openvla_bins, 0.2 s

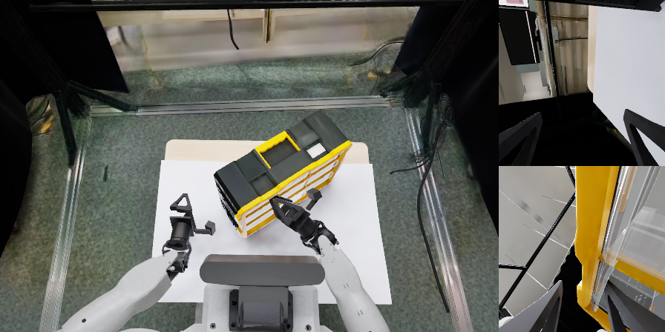R 71 97 1032, -71 -63 -32, -31 -13 94, 45. L -207 129 1212, 5 -72 69, 0 69 72, 89. Camera 1280, -1 -40 -91

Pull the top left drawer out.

138 143 122 128 128 128 127 128 128 128 128 128 128 253
